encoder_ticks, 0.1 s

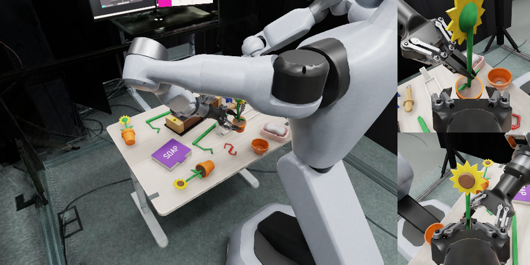R joints -149 -58 86 88 52 6 -58, 352 6 158, -41 56 -72, 84 53 -6, 8. L joints 155 52 -75 -86 -44 -33 29, 363 -6 108, -25 -80 -55, -88 42 -22, 77. Camera -252 611 825, 62 -41 -67, -56 -83 -1
358,1385,3028,3048,2636,2120,1387,8,3812,2644,1190,1074,1550,1676,2377,77

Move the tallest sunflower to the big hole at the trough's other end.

358,1385,3028,3048,2636,2120,1387,0,3793,2621,1193,1069,1542,1666,2403,78
